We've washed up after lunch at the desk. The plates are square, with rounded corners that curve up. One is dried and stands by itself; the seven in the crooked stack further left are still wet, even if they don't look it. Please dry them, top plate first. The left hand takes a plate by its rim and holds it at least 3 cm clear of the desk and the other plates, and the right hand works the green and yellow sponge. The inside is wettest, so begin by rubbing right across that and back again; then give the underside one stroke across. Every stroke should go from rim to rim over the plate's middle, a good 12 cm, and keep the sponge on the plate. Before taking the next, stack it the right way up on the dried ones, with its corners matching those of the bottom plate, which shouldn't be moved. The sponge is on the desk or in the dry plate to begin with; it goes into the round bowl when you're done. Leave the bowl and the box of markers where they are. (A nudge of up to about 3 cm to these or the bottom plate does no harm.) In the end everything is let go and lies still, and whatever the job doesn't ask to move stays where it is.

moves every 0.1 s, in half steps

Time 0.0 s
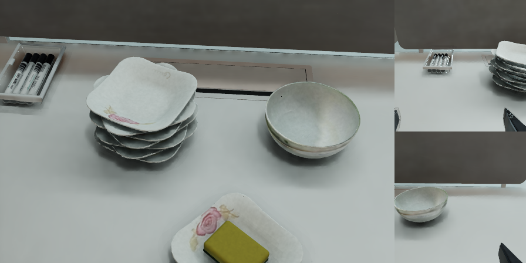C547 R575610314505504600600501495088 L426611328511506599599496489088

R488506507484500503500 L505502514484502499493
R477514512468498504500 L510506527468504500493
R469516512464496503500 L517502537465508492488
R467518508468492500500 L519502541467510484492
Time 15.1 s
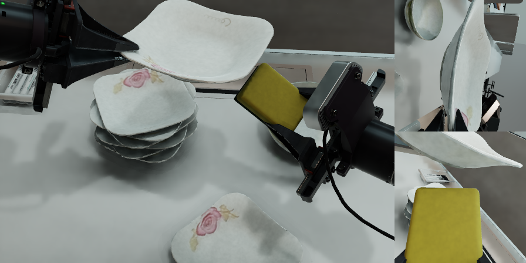C547 R527593348426512566557461572047 L486573349587540528536409519009

R489478511517498511490 L498494506
R489482511515498511490 L498498506498496498492
R489484511513498511490 L496498506
R489482509513498509490 L496496506
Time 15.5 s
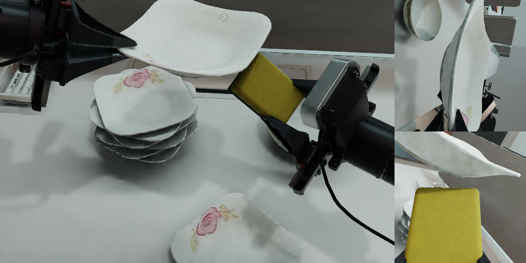C547 R525592349423503564558459571047 L485573349587540529535409521009

R489482509513498509490 L498494504500496500492
R489484509513498511490 L498494504
R492484507509498509490 L498498504
R498486504506500506490 L498500506
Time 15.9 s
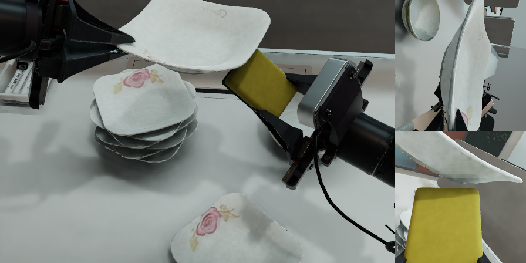C547 R523590351422497562557457570047 L485572349587539530534408521009

R500490502 L498502506
R502492504 L498502506
R502492504 L500504506
R502492504 L500504506
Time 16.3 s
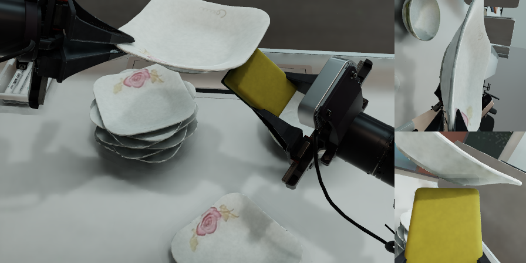C547 R523590351421496562557457570047 L485571349587540530534409521009

R502494502 L500502506
R502496502 L500502506
L500502506
L500502504
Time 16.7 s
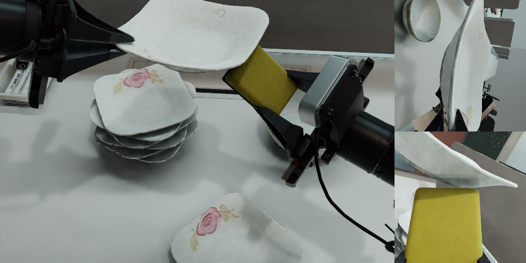C547 R523589351422495562558457569047 L485572349587540530534409521009

hold
hold
hold
R498494504496498504490
R497488508493498509490
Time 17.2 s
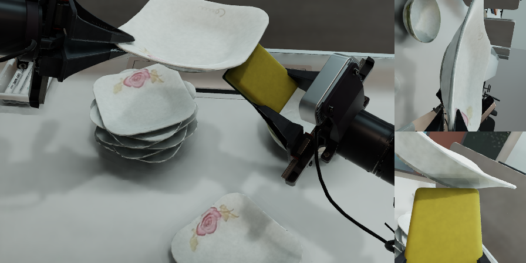C547 R523588351422494563559459569047 L485572349586540531535409521009

R496480506494498506490
R496478504
R480500501500506506490
R462522499507514512490
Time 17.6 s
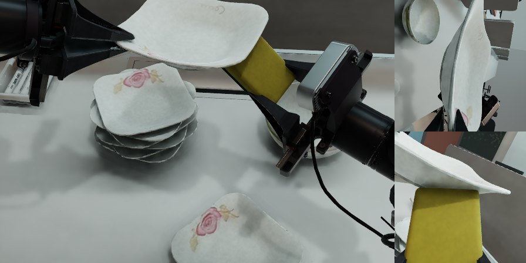C547 R521588353425493565563462568047 L485571350586539532534408521009

R448530498511520515490 L500504496
R446520498513522517490 L502502496
R452500503515524519490
R454490503515522519490 L502500496
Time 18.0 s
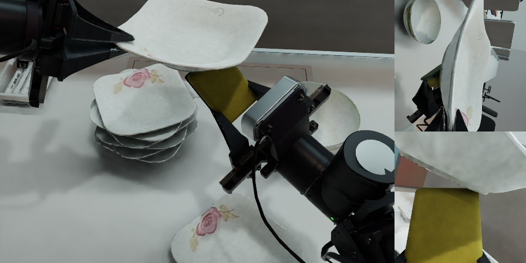C547 R511593352433484573573465559047 L485572350586540531535409521009

R460484507515526519490
R461484509515526517490
R448486506509526511490
R438486502503526508490
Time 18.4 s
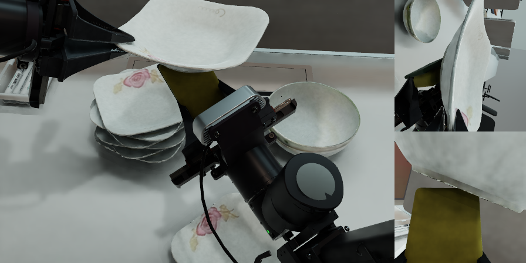C547 R500592354449473582585471543047 L485572349586540531535409521009

R458488501502516504490
R466494498500514502490
R466492500500518502490
R458496499498522504490
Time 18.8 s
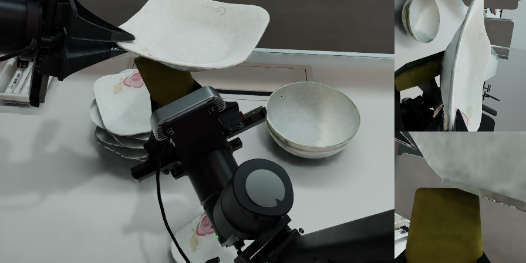C547 R493592354461473588591474533047 L485571349587539531534408521009

R456496499498522502490
R454480499498524502490
R448466502496522502490
R444452502498522504490 L500504498
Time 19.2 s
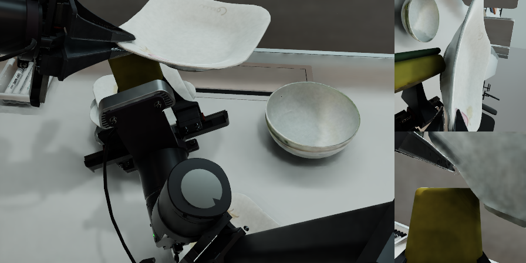C547 R485589354473475593595476521047 L485571349587539530534408521009

R452454505496526504490 L498504502
R470496504496518500490 L496504504
R482532499498508498490 L496504504
R497554482491492491490 L499510512510492501492
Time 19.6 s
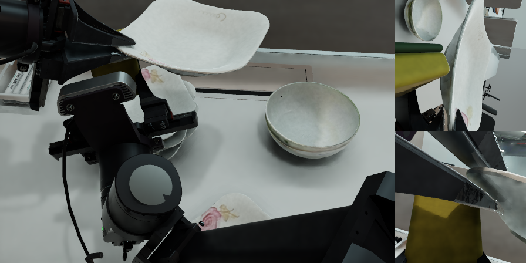C547 R478589354484478596597478511047 L485573349586541530535409522009

R503556464483480485490 L503510518520490503492
R512542447479470483490 L506514522530486506492
R518534441477466486490 L508512522537488507492
R511524459483476491490 L507502518528492506492
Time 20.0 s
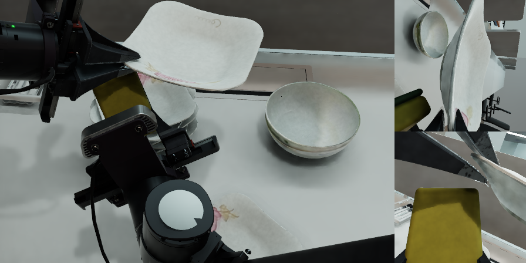C547 R482597345468492594592472529047 L486579352581541541539409513009

R515520459485474491490 L507510518529494508492
R526522448483468489490 L509520515533494512492
R521512460487474491490 L507516512527496510492
R525510460485474493490 L509518509525498512492
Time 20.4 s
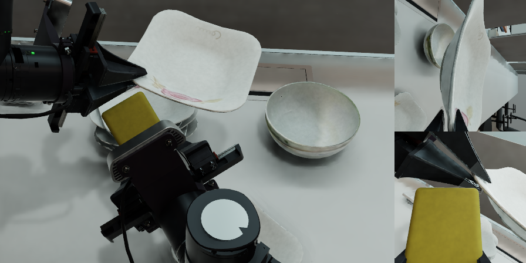C547 R486598338455500589585471543047 L487586353577542547545411505009

R539516451481468489490 L512526505527502514492
R528508464485476493490 L510520503519502511492
R532510468479478493490 L512524495511508507492
R543516461469476492490 L515534489506512506492
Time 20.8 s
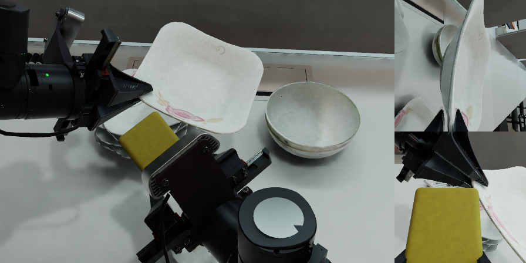C547 R494599330441512580576474560047 L488593352575545548553415497009

R562512464461482491490 L524552472494520502492
R566518467455488489490 L527556462484526499492
R541522479467494490490 L522526472490520497492
R543518483469496488490 L520526469487522493492
